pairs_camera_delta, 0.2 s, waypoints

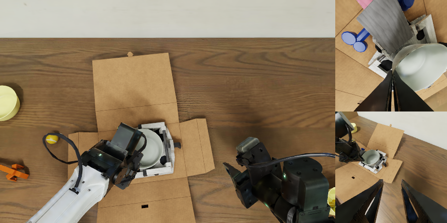R 152 115 603, -44 -34 83, 82 -53 21, 38. L -102 156 765, 12 18 98, 49 -87 10, 4. Camera 818, 0 -37 -93

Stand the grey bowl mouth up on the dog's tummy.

R: position x=+0 y=+0 z=+0 rotation rx=-0.1 ry=+0.1 rz=+0.1 grip=+1 | L: position x=-2 y=+1 z=+2 rotation rx=-0.4 ry=-0.4 rz=-0.1 grip=+15
